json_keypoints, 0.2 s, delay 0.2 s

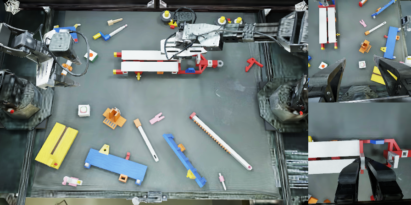R 160 -86 82, 24 3 -97, 2 -100 -2, 6. L -1 224 266, -1 -60 -80, -100 0 1, 60. Camera -362 5 993, 35 0 -93, 1 -100 0
{"right": {"points": [131.0, -89.1, 198.6, 160.0, -73.0, 82.5, 160.5, -99.0, 82.0]}, "left": {"points": [0.3, 295.3, 362.4, -40.8, 223.6, 266.6, 39.2, 223.6, 265.7]}}

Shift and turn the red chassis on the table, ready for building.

{"right": {"points": [129.9, -89.5, 223.5, 159.0, -76.8, 107.4, 159.3, -96.8, 107.0]}, "left": {"points": [-0.1, 295.4, 362.2, -41.0, 223.6, 266.4, 39.0, 223.7, 265.6]}}
